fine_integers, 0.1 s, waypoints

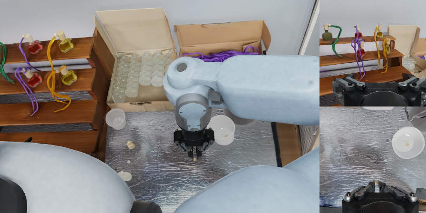R 291 -136 87, -6 4 -100, 10 -99 -5, 9. L 299 322 187, 92 -28 -26, -28 -96 3, 104. Camera -24 -208 840, 52 20 -83, 11 -98 -17
29137,-13568,8660,-30903,-1501,934,928,29941,32173,18713,23329,-2991,17733,10360

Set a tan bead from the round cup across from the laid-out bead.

26110,-11362,8149,-30954,-2910,988,60,29941,32173,18713,23329,-2991,17733,10360
